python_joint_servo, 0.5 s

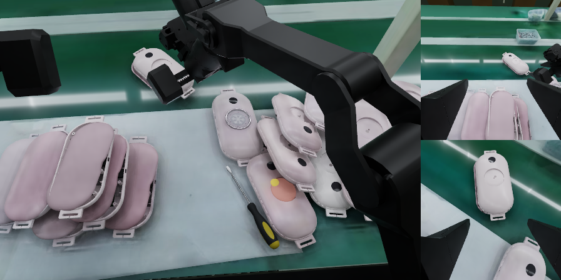R joints 29 134 117 -41 -3 -5, 506 37 77, 44 29 -85, 56 -83 1, 86. L joints 1 69 73 -43 1 0, 355 252 279, 78 -1 -63, 0 -100 2, 86. Camera 72 14 536, 52 -2 -85, -6 -100 -1
right.servo_j([0.500, 2.339, 2.037, -0.710, -0.044, -0.080])
right.gripper.move(0.086)
left.servo_j([0.017, 1.212, 1.277, -0.745, 0.019, -0.008])
left.gripper.move(0.086)

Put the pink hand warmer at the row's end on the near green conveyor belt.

finish()
